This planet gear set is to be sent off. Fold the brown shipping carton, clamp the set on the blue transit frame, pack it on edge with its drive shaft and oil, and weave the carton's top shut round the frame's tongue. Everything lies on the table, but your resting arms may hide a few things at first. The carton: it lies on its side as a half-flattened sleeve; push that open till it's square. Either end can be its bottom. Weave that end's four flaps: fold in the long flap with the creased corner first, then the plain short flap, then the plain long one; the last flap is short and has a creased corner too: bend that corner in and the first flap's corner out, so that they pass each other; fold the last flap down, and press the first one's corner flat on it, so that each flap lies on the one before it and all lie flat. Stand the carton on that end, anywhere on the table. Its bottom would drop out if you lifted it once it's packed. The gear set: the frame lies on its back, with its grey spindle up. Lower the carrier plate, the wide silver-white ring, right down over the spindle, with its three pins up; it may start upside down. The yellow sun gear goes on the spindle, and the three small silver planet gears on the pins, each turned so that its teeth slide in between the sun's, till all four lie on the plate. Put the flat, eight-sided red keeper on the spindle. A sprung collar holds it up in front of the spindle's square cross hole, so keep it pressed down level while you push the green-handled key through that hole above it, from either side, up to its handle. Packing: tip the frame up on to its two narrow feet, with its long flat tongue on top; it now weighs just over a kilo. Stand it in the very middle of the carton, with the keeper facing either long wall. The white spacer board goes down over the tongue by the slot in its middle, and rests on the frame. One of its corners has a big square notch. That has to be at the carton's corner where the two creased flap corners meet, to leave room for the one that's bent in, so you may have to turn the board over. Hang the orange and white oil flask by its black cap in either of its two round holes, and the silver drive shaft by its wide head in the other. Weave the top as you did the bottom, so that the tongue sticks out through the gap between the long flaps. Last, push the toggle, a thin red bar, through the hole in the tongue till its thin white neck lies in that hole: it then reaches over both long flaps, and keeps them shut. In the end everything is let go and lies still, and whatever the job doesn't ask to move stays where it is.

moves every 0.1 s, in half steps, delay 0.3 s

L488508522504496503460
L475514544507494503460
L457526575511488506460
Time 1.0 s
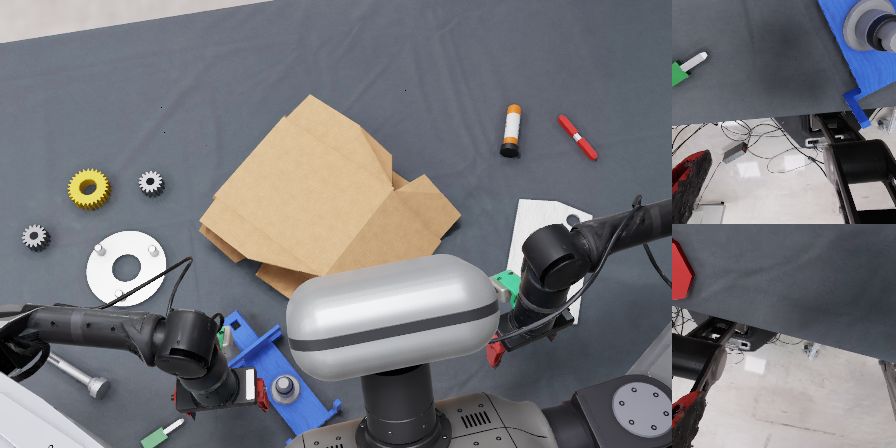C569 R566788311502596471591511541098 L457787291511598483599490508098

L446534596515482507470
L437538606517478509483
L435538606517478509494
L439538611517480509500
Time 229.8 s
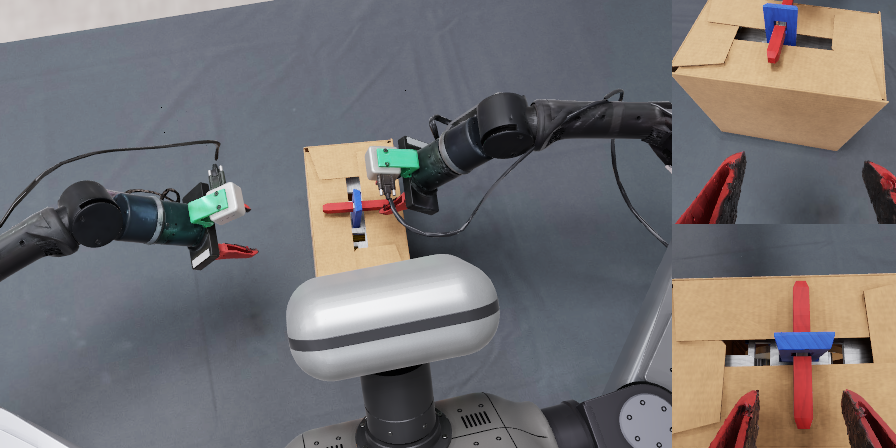C569 R516762364438578493491502600057 L465760350575564515521499402060

R581476513
R548486507
R517494505
hold
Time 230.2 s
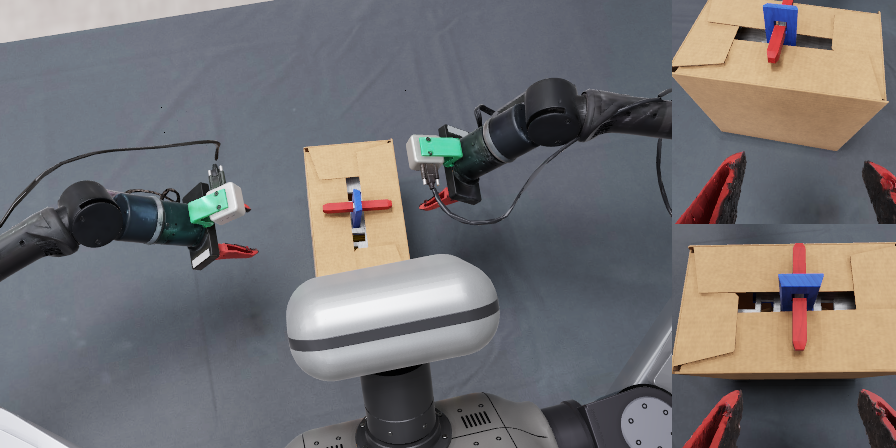C569 R531757365438578494491501600059 L465760350575564515521499402060

hold
hold
hold
hold
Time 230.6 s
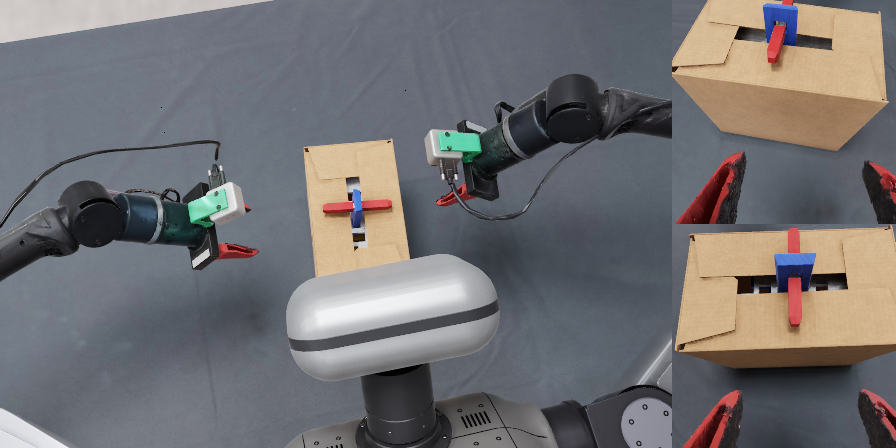C569 R533757366438578495493501600059 L465760350575564515521499402060

hold
hold
hold
hold
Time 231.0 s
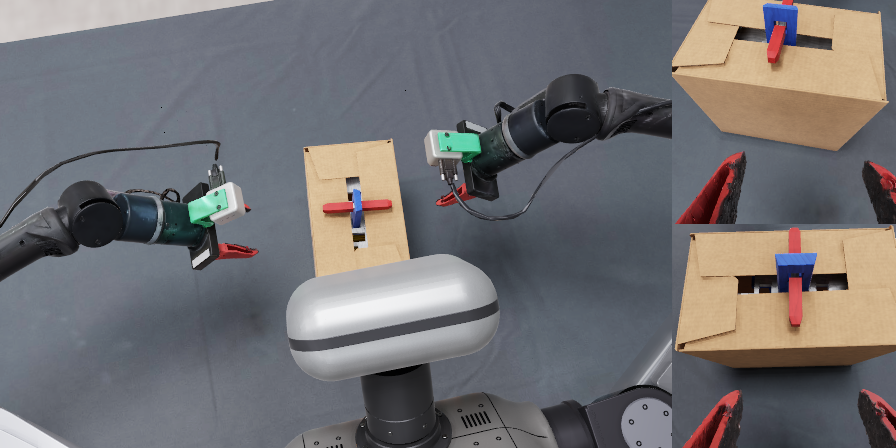C569 R533757366438578495492501600059 L465760350575564515521499402060

hold
hold
hold
hold
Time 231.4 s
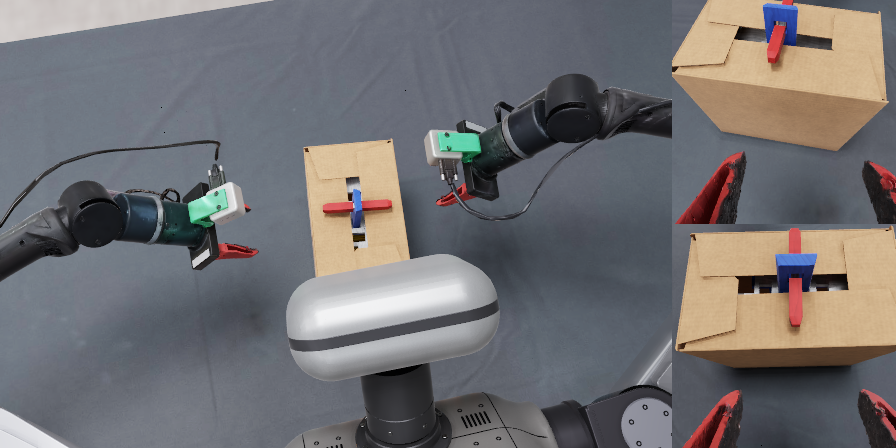C569 R533756366438578495492501600059 L465760350575564515521499402060

done
